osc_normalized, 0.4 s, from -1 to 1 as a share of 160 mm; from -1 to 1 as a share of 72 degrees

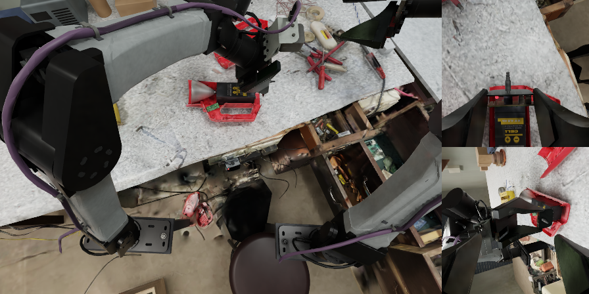R 440 -235 225, 41 84 -36, 0 -40 -92, 86. L 376 -88 105, 4 -78 -62, -100 -2 -4, 54. Camera 52 0 543, 31 3 -95, 4 -100 -2

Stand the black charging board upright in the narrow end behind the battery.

[-0.001, 0.002, 0.006, 0.002, -0.001, 0.002, -1.00, 0.027, -0.003, -0.151, 0.019, 0.025, 0.010, 0.67]
